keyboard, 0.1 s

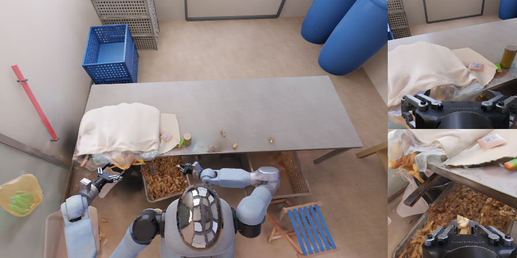R -120 1315 352, -69 61 39, 63 24 74, 21. L -443 1031 279, 29 56 77, 93 1 -36, 103. Camera 1273, 0 89 45, 100 0 0

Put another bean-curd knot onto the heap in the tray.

R> a12 f30 w3 i1 q2 l2 x21
